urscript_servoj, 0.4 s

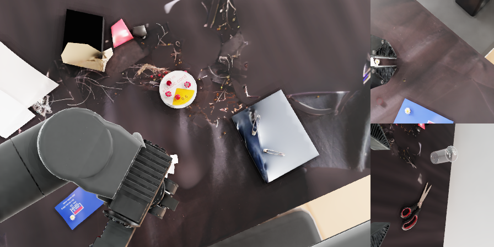R joints 26 -13 -31 -155 -4 72 43, 369 -318 216, 76 25 -59, 30 -95 -2, 108. L joints -54 37 -88 -109 -57 -58 -68, 234 86 14, 0 -1 -100, 70 71 -1, 14. Camera 162 52 850, 20 -6 -98, -30 -95 0
servoj([0.4558, -0.2211, -0.5343, -2.7123, -0.0668, 1.2515, 0.7470]) # right
rq_move(0) # right
servoj([-0.9486, 0.6422, -1.5397, -1.9055, -0.9998, -1.0109, -1.1950]) # left
rq_move(222) # left

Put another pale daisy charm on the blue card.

servoj([-0.9549, 0.6155, -1.5390, -1.8733, -0.9977, -1.0180, -1.1899]) # left
